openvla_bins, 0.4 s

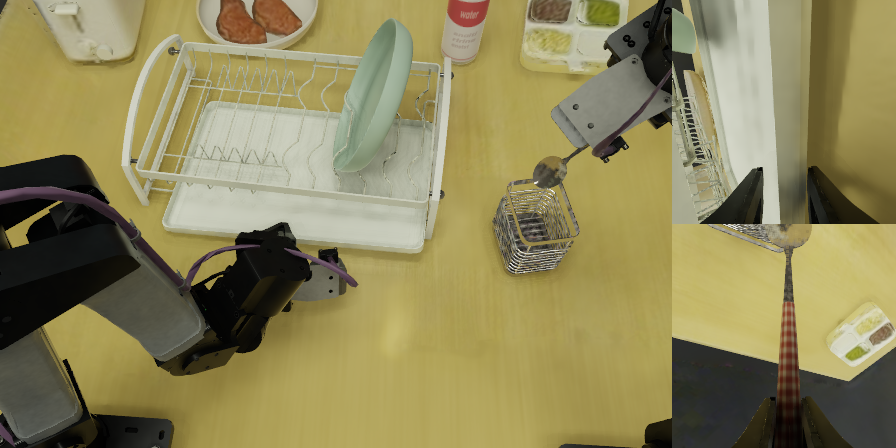R 293 -118 552, 20 12 97, -53 -82 22, 13. L -72 19 774, 18 -50 85, -2 86 51, 22. Camera 708, -4 -49 -87

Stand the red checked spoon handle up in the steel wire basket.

128 128 128 128 128 128 0 130 129 128 127 129 130 60
